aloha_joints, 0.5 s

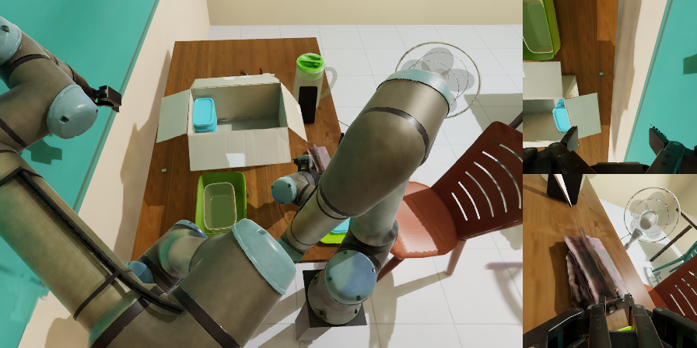R joints -39 -100 -159 -19 38 -116, 415 -296 43, 57 -56 -60, -32 -82 46, 26. L joints -43 -54 -110 -85 70 42, 375 330 436, 48 3 -88, -3 100 1, 88. Camera -191 -40 950, 56 -3 -83, -5 -100 0
[-0.752, -0.938, -1.928, -1.479, 1.222, 0.736, 1.00, -0.672, -1.742, -2.768, -0.328, 0.659, -2.019, 0.30]

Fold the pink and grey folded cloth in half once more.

[-0.752, -0.938, -1.928, -1.479, 1.222, 0.736, 1.00, -0.679, -1.497, -2.724, -0.587, 0.784, -2.036, 0.35]
